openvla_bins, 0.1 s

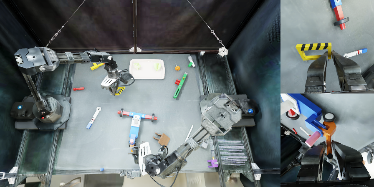R -39 276 859, -53 -14 84, 5 98 19, 11. L -146 -3 989, 9 79 61, -43 58 -69, 7. Camera 974, 2 -41 -91

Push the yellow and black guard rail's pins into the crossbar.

128 128 128 128 128 128 0 131 131 126 122 140 133 0
